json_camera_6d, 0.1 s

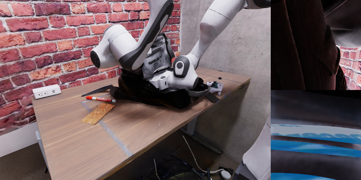R 88 -85 892, -79 -17 58, -59 41 -69, 59. L 24 -204 737, 63 -31 71, -76 -6 65, 13. Camera 377, 0 -92 -40
{"right": {"position": [0.088, -0.085, 0.892], "rotation": [0.125, 0.894, 0.429, -0.595, 0.414, -0.689], "gripper": 0.059}, "left": {"position": [0.024, -0.204, 0.737], "rotation": [0.157, 0.948, 0.276, -0.757, -0.064, 0.650], "gripper": 0.013}}

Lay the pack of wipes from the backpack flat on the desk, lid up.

{"right": {"position": [0.101, -0.078, 0.889], "rotation": [0.156, 0.902, 0.404, -0.604, 0.410, -0.683], "gripper": 0.053}, "left": {"position": [0.024, -0.203, 0.737], "rotation": [0.158, 0.948, 0.275, -0.757, -0.062, 0.650], "gripper": 0.010}}
